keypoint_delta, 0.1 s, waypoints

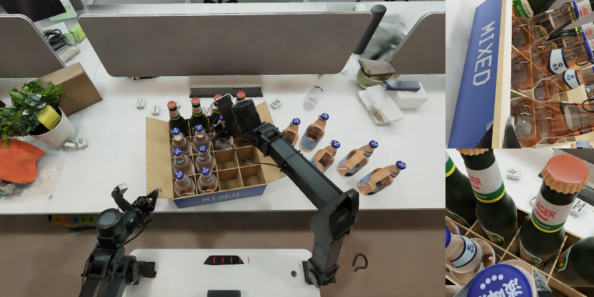R -3 667 469, -48 64 60, 78 0 63, 40. L -224 742 242, 40 37 84, 56 -82 9, 4. Camera 896, 0 87 48, 100 0 0

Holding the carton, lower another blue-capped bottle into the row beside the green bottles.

R497524502533501525471502475 L502500499494504502499496502
